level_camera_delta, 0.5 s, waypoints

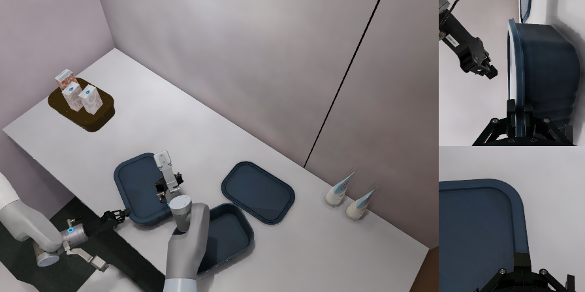R -174 1020 518, -33 57 75, 92 0 40, 0. L -294 1054 400, 88 6 47, -5 100 -4, 8. Camera 1120, 0 85 53, 100 0 0

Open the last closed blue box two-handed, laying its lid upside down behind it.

R499524498499500500500 L501500500500500500492
